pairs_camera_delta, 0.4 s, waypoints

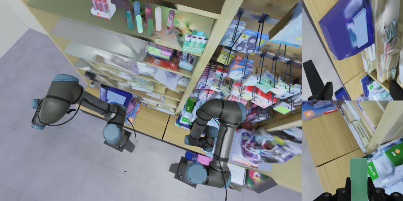R 367 219 1482, -33 -6 94, 71 -67 20, 27. L -628 42 1371, 58 4 81, 45 -85 -27, 88. Camera 1875, 0 -37 -93

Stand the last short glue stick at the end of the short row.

R: position x=-54 y=-97 z=-120 rotation rx=+7.6 ry=-3.1 rz=+8.0 grip=-27 | L: position x=+0 y=+0 z=+0 grip=+1
